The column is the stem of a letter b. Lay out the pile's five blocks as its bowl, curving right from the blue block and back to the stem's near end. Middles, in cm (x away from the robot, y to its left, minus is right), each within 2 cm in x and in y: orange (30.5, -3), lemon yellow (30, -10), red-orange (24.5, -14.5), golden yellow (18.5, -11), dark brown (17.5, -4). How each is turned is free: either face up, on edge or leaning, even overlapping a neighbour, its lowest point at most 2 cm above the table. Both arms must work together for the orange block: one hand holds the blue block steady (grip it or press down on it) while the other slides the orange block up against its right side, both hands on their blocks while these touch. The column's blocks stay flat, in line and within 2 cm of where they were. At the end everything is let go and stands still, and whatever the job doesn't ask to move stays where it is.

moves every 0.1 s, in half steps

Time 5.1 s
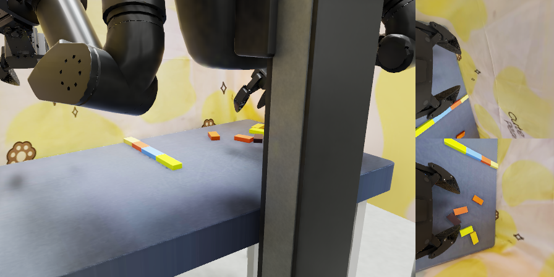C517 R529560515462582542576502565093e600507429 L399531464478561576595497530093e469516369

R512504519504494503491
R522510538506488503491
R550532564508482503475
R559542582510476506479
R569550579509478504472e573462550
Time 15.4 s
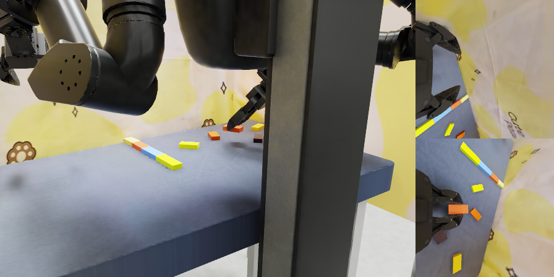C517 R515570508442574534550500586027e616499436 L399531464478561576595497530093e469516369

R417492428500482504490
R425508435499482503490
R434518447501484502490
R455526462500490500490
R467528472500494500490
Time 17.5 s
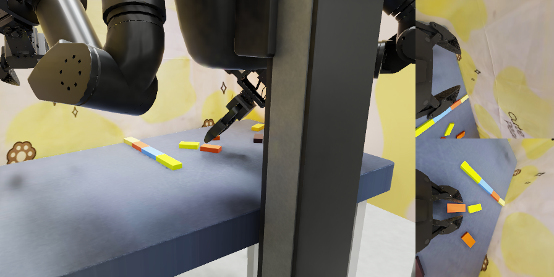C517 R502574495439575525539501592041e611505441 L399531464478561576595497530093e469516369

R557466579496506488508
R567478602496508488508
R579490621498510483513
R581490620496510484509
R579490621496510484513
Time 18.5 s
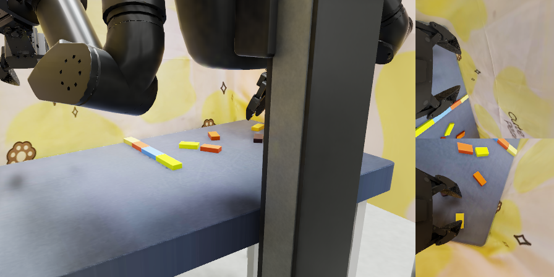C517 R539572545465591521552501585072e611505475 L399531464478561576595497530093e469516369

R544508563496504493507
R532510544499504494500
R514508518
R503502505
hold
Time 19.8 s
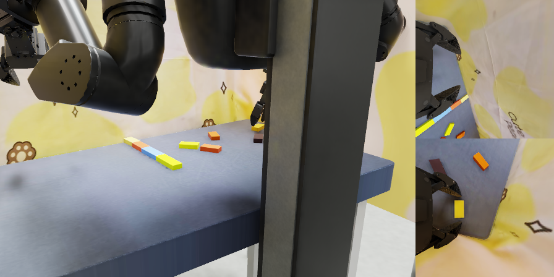C517 R544580553468593520554500584076e610504480 L399531464478561576595497530093e469516369

R502518499500498500490
R504510498499500498471
R503506496499500498475
R502490499500500500483
R501478502500500500490
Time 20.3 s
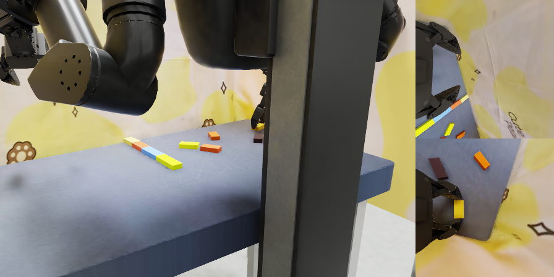C517 R544581553468593520553500585056e610504480 L399531464478561576595497530093e469516369

R499458498500500500490
R495444494500500500490
R494460501
R496484505
hold
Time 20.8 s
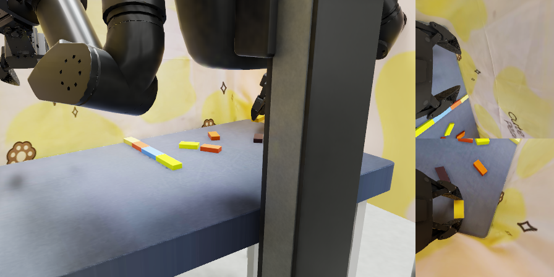C517 R544573552469593519553500585056e611502482 L399531464478561576595497530093e469516369

hold
R486492478500496500490
R474486455500490500490
R454490416501480502490
R444494389500474500490
R436500373497470499490
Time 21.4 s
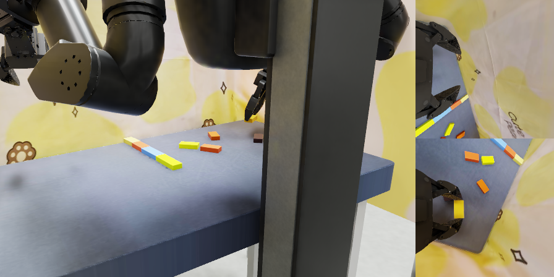C517 R533570535466593516540499592056e612503478 L399531464478561576595497530093e469516369

R435502376497470499490
R434504374497470499490
R434502374500470500490
R430500379501470502490
R431500378498470501490
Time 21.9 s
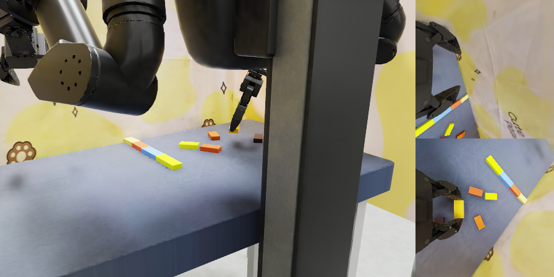C517 R517571504463593506515500599056e608506478 L399531464478561576595497530093e469516369

R430498379498470501490
R432498380499470498490
R441508400501474497490e438504575
R444520410503476496490e431514554
R456528428502480499490e449512531
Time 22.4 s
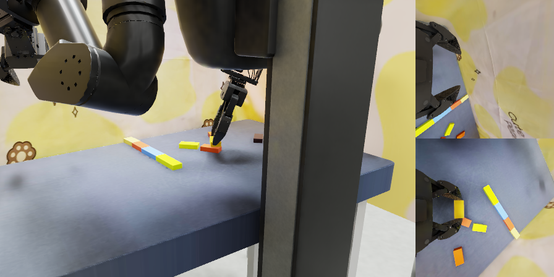C517 R502573478462593497493500600056e598507489 L399531464478561576595497530093e469516369

R473530453500486500490
R492534481
R498536492
R504530500
R504522500e499486523
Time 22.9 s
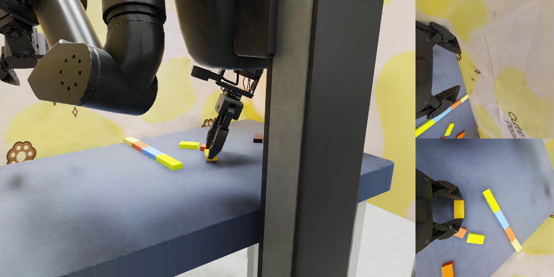C517 R500581474462593496489500599056e596507492 L399531464478561576595497530093e469516369

R500510500500500500515e498486526
R503504505502500499515
R498500501500500500513
R500500500500500500506
hold
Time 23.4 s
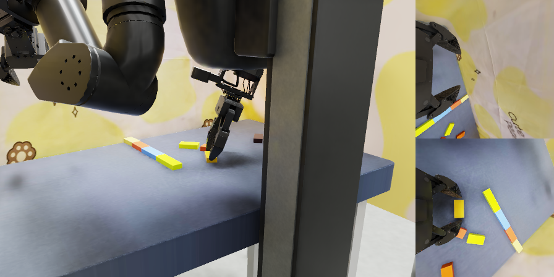C517 R500582474463593496489500599070e595505495 L399531464478561576595497530093e469516369

hold
hold
R500480500
R500458500
R497446515499514503500
R497444529498526505500
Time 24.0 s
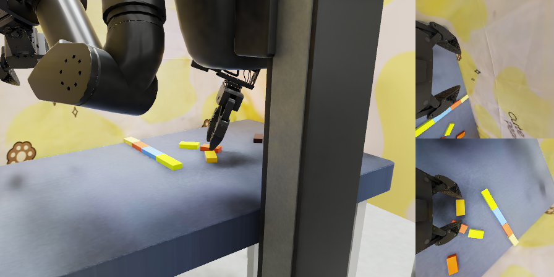C517 R500574477462593498494499600070e596507491 L399531464478561576595497530093e469516369

R502464551500544509500e533498472
R506484567499558512500e550484478
R520504577501562506493
R517504572501562506493
R515502567499562507490
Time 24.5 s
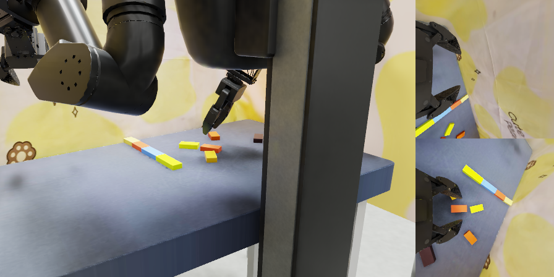C517 R501569495458588522545499589065e604508481 L399531464478561576595497530093e469516369

R514504570502562508493
R514506570504562507492
R516508569505562506495
R514508570505562506493
R513510568505562504495
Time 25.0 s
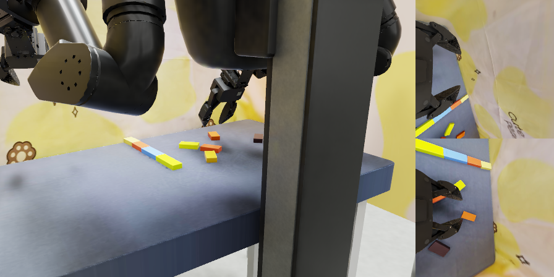C517 R503569516472583548586500551055e601513465 L399531464478561576595497530093e469516369

R510510558505554504492
R509512547505546502494
R509516534503532501500
R502516521501520502500
R502508512503510501500
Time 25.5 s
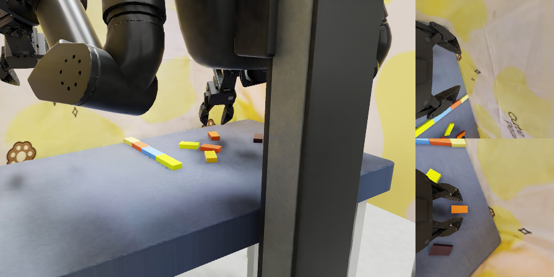C517 R505572526487581557598500521048e591517457 L399531464478561576595497530093e469516369

R500502504
hold
hold
hold
R499518498 L522514502498506501484
R498536501 L543526505497510499484
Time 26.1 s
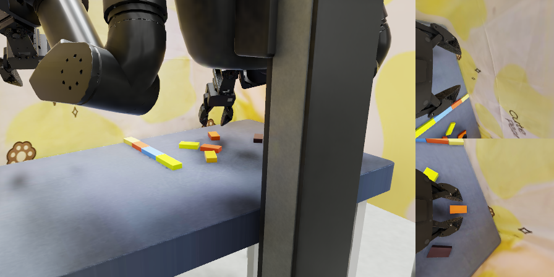C517 R505574527487580558598500521048e591517457 L401532464479561577596498528087e471515367

R502542499 L576548507495518498472
R501540497 L596560511493524499479
R501528497499500498490 L611572509492526497472e530460432
R501520497497500499490 L613574509492528497480e513456430
R500508500500500500471e506498515 L615576505490528498471
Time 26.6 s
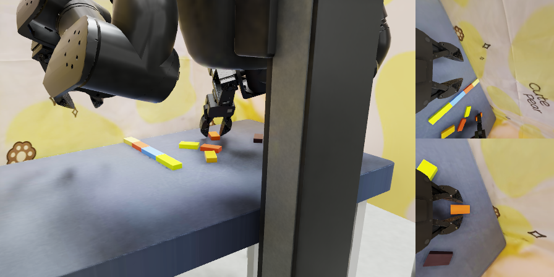C517 R505581526488581557598500521038e590517457 L425546468495565576600499507048e477508355

R501502502500502500476e508498519 L615576508490528498479
R501500502500500500483 L617574508491528500471e477472460
R498498501500500500490 L615572508491528500480e465476468
R500488500500500500490 L607564505493528499472
R500476500500500500490 L589556505496522500480
